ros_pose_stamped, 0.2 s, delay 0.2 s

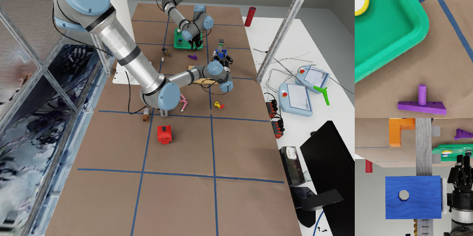R 643 -37 245, -4 100 0, -100 -4 -1, 43. L 475 231 95, -2 -3 -100, 86 -51 0, 35. Camera 410 -1103 1005, -3 57 -82, 100 6 1
right_pose: {position: {x: 0.6428, y: -0.0372, z: 0.2452}, orientation: {x: -0.513, y: 0.487, z: 0.506, w: 0.493}}
right_gripper: {position: 0.0427}
left_pose: {position: {x: 0.4746, y: 0.2307, z: 0.0949}, orientation: {x: 0.869, y: 0.494, z: -0.016, w: 0.011}}
left_gripper: {position: 0.0348}

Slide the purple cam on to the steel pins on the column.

right_pose: {position: {x: 0.6428, y: -0.0371, z: 0.2453}, orientation: {x: -0.513, y: 0.487, z: 0.507, w: 0.492}}
right_gripper: {position: 0.0430}
left_pose: {position: {x: 0.4850, y: 0.2482, z: 0.0473}, orientation: {x: 0.868, y: 0.497, z: -0.002, w: -0.001}}
left_gripper: {position: 0.0351}
